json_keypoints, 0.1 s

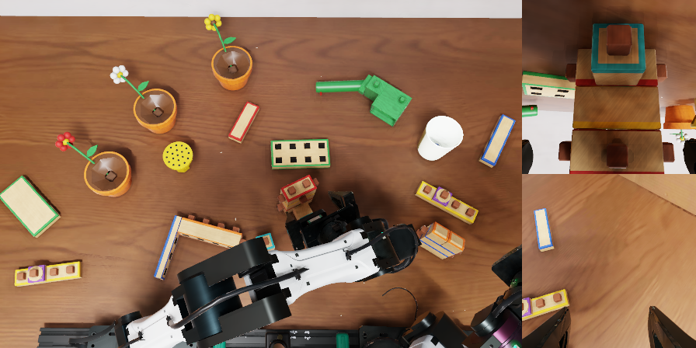R 136 -407 223, 53 -61 -58, -75 -66 0, 46. L 253 -62 82, 68 34 -65, -45 89 -1, 90. Camera 24 31 901, 34 0 -94, 0 -100 0
{"right": {"points": [71.8, -333.3, 292.9, 161.0, -385.0, 223.1, 110.9, -428.5, 222.9]}, "left": {"points": [170.8, -102.9, 159.6, 228.3, -13.5, 81.4, 277.5, -111.4, 82.3]}}

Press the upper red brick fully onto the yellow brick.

{"right": {"points": [72.1, -333.0, 293.0, 161.6, -384.4, 223.2, 110.7, -428.7, 223.1]}, "left": {"points": [183.6, -92.6, 146.2, 239.8, -0.6, 69.9, 289.9, -98.8, 68.2]}}
